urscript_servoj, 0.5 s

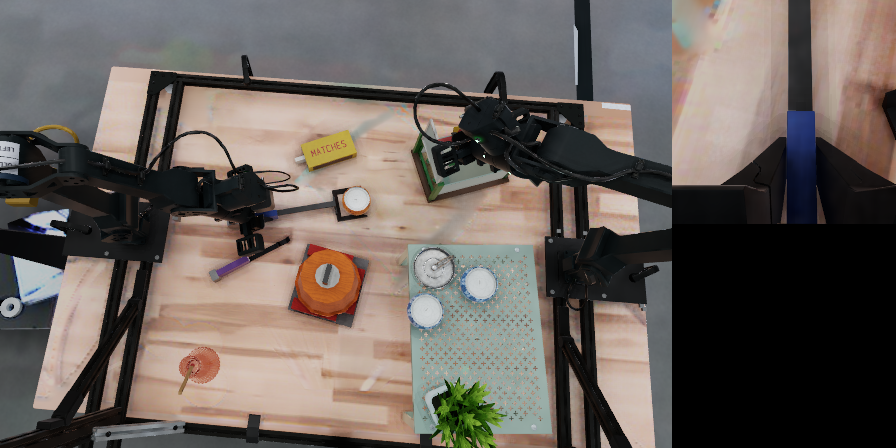R joints -24 77 58 -37 22 28, 198 -176 194, 55 32 -77, -51 86 0, 17. L joints 11 79 22 -2 -2 -3, 58 190 20, 13 -48 -87, -96 -26 0, 13. Camera -200 25 1005, 25 2 -97, 9 -100 1
servoj([-0.4260, 1.3374, 1.0100, -0.6385, 0.3797, 0.4973]) # right
rq_move(201) # right
servoj([0.1860, 1.3763, 0.3855, -0.0314, -0.0379, -0.0544]) # left
rq_move(213) # left

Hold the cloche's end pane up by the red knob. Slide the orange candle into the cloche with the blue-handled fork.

rq_move(237) # right
servoj([0.1933, 1.4291, 0.4407, -0.0213, -0.0297, -0.0435]) # left
rq_move(255) # left
